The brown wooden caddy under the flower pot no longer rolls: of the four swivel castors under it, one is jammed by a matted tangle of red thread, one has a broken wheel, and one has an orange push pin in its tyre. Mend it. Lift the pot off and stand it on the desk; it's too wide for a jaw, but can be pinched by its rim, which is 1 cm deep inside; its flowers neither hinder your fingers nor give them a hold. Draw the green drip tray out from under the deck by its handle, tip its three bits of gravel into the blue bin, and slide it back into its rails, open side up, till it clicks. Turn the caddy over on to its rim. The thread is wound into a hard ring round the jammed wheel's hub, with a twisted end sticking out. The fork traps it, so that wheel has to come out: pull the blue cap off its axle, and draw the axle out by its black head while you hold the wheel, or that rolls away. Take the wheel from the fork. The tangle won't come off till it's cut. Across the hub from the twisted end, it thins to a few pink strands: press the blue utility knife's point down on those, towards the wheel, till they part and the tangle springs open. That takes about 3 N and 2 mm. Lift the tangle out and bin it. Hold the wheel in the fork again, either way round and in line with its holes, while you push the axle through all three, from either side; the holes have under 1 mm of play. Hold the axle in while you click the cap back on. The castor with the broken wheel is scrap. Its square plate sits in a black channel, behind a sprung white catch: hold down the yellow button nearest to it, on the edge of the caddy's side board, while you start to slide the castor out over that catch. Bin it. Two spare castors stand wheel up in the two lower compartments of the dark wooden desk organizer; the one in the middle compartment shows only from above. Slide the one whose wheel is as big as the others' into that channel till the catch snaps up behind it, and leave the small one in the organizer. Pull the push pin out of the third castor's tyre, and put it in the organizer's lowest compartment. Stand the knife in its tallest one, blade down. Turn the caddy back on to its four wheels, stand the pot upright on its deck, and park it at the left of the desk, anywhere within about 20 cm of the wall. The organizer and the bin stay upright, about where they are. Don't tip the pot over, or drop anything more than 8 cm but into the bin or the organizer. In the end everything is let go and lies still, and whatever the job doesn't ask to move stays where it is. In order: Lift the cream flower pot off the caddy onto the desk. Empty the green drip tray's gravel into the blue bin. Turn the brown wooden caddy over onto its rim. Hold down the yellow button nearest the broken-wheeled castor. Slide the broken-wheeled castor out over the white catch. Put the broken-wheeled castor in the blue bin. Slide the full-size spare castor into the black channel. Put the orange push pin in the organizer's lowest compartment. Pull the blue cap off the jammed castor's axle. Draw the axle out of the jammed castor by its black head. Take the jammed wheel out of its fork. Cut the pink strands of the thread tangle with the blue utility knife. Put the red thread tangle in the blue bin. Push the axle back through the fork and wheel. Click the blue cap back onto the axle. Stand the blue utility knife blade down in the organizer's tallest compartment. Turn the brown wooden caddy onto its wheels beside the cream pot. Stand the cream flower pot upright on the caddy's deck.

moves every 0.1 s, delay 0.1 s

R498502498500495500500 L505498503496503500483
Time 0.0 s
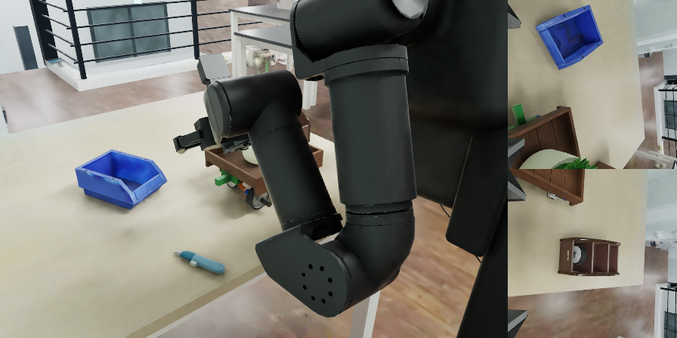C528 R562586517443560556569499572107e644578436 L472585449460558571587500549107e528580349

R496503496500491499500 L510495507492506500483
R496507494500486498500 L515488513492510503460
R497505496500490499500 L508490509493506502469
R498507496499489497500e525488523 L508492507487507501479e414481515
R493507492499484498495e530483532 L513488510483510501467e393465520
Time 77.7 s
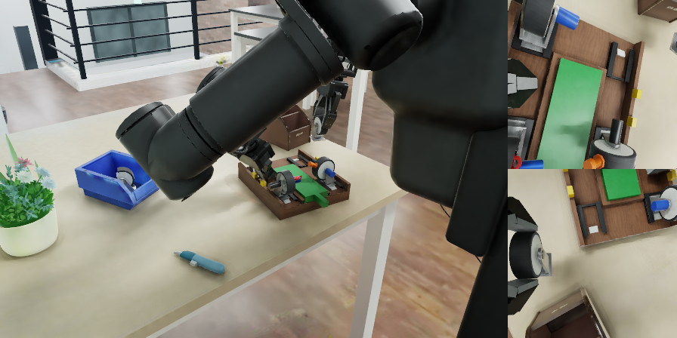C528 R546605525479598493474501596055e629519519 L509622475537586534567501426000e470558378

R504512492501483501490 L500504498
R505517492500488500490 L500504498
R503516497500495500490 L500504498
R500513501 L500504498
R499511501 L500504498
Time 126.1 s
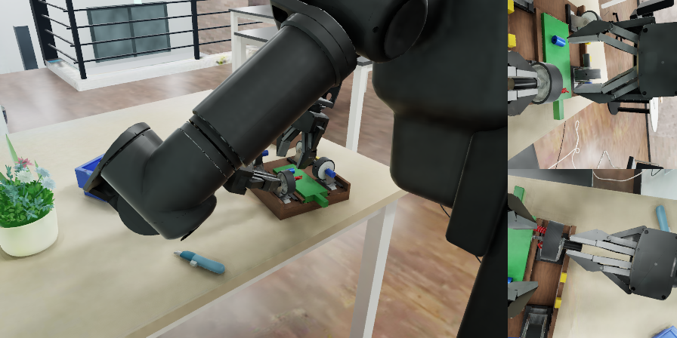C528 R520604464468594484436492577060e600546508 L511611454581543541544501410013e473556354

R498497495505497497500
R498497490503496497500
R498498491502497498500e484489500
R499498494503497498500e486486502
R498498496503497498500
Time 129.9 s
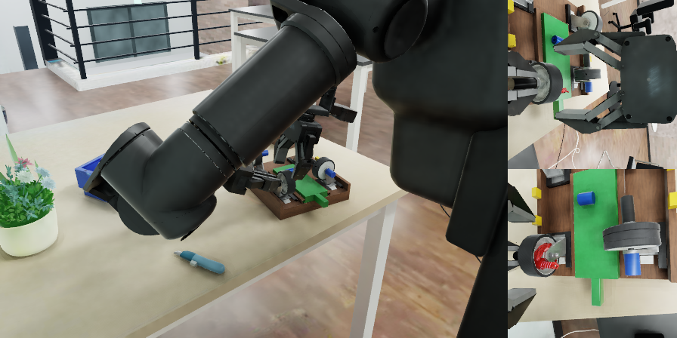C528 R517608458475596489544501410074e571494503 L511611454581543541544501410013e473556354

R497512497
R497510499e501521504
R498508500e504523505
R498507499
R497506499
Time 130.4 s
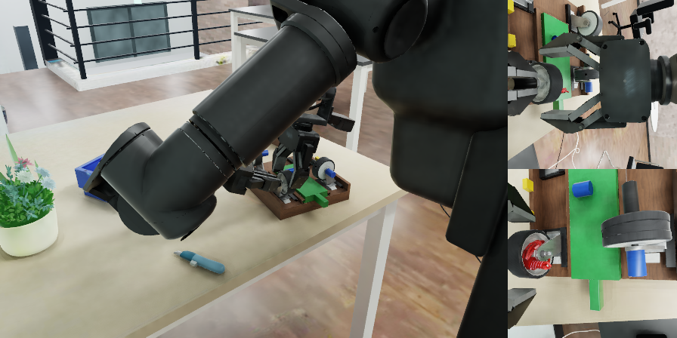C528 R516612457475596489543501410074e572504506 L511611454581543541544501410013e473556354

R498507500
R498506500e503518502
R500504500e504516503
R499501499
R499500500500500500460
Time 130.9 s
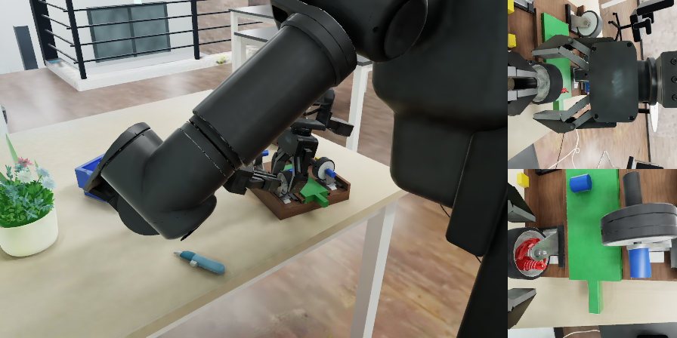C528 R516615456475596488543500410074e573509507 L511611454581543541544501410013e473556354

R499500501501500500460
R499500501501500500460
R500500500500500499460
R500500500500500499460
R500500500500500500460
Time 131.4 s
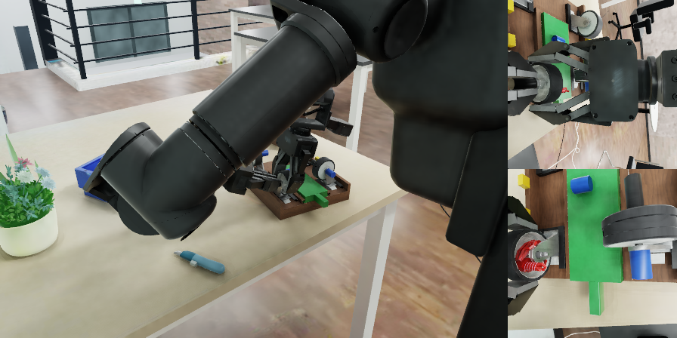C528 R515615457475596489543501410056e573509506 L511611454581543541544501410013e473556353

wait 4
L497500499
L493500497
L489500495
Re505512503 L487500494
Re506514503 L486500494
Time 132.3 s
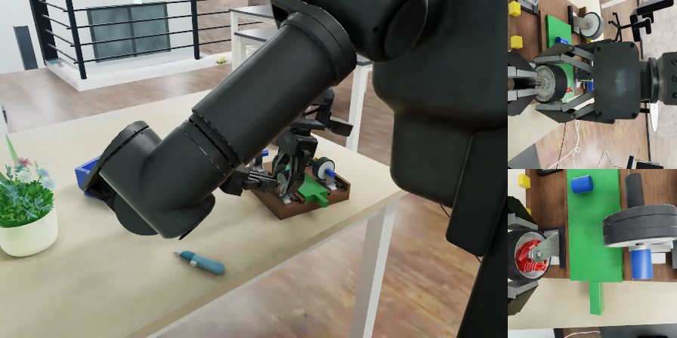C528 R515615457475596489543501410056e573510506 L508611453581542541544501410013e473555353

R499501498 L486500494
L486500494
L485500494
Re504510502 L485500494
Re505512502 L486500494
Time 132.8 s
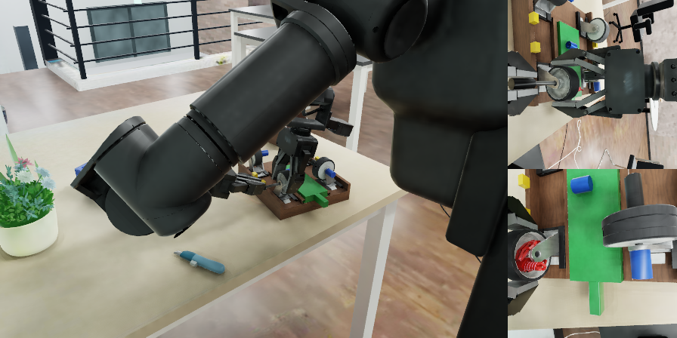C528 R516615456475596489544501410056e574513507 L501611449581543541544501410013e472554353

L481510500500497500490
L475519506499495499490
R499500502 L481517506499495499490
R500496501 L482518508500495500490
R501493498e504505502 L481523509500495500490
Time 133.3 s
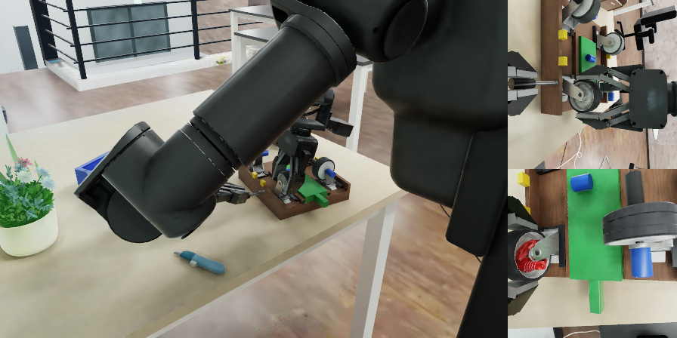C528 R516615456475596489543501410056e575516508 L492617450579542545550500413013e473557355

R501493497e504507502 L486519507500496500490
R502491493 L493516504
R503486493 L498518501
R504483492 L500513501
R503482493 L501505500
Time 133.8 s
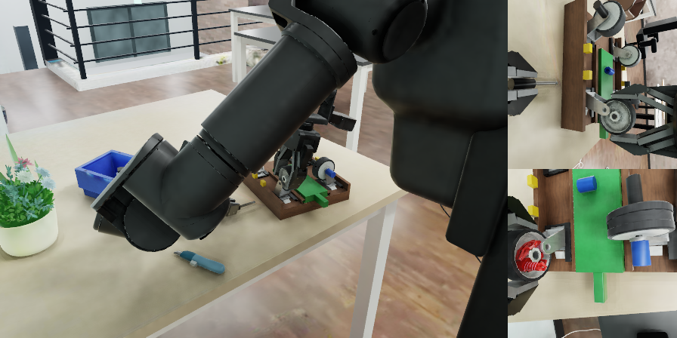C528 R516610455475596489543501410056e577516509 L488627452576542549554501416013e476562361

R505481496
R507479501e509496506
R509481507e514497508 L501500500500501500519
R509485508 L501500500500501500519
R508488508 L500500500500500500517
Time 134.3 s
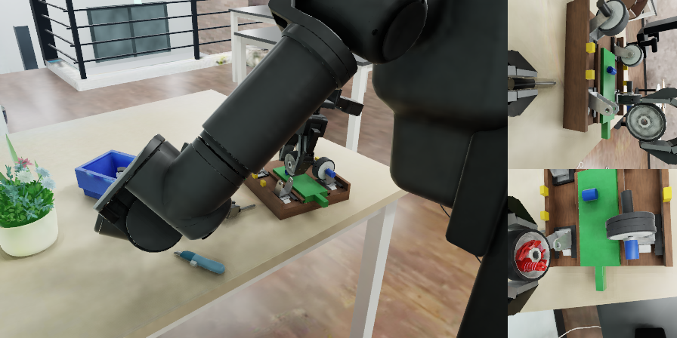C528 R520601455475596489543501410056e580513511 L488627452577542548553500415021e477563362

R506490507 L500500499500500500505
R505492505
R505493504
R504494503
R504495503
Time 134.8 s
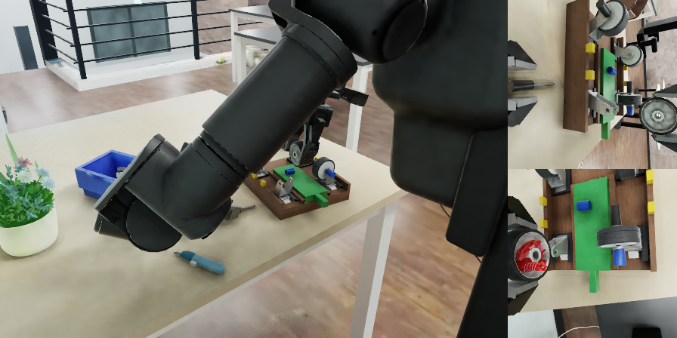C528 R522597459475596489543501410056e584510513 L488627453576542549553501415031e477563362

R504495503
R504495503
R503495502
R502497500
R501499498
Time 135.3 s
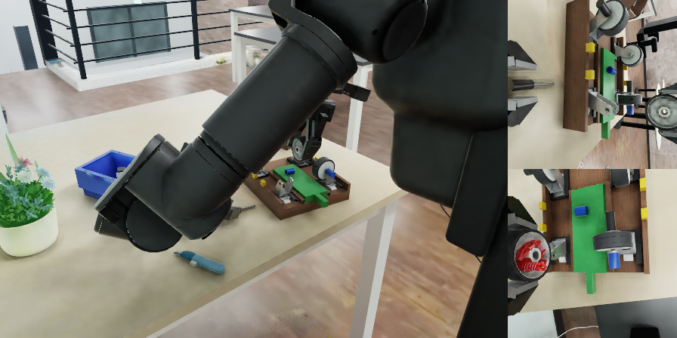C528 R524595461475596489543501410056e587509515 L488627452577542548553501415031e476562362

R501499498
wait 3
R500499499494520497490 L500486500
R500500499489541495490 L500473500
R500503504488550494490 L498473494500504505500
R503504502487549494490 L498481488500508510500
R504503499486548494490 L496490483500511513500
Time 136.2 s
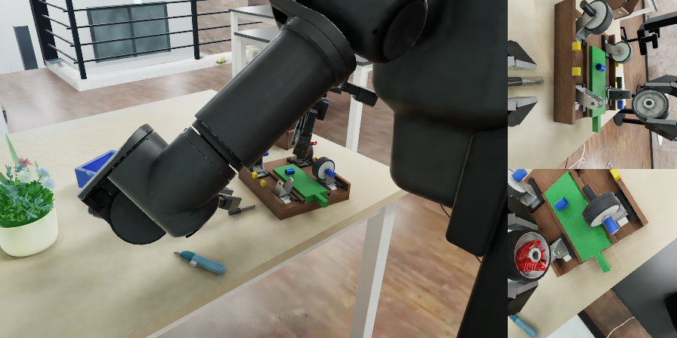C528 R523594461475596490488486402056e594515517 L488619450577546545550502413031e473557357

R504503498486548494490 L495496482500512515500
R503502497486548494490e526538497 L496499480500512515500
R503502495486548494490e521540493 L496499481501512515500
R503502494485548495490 L495499481501512515505
R504501494486548495490 L496499481500513515505
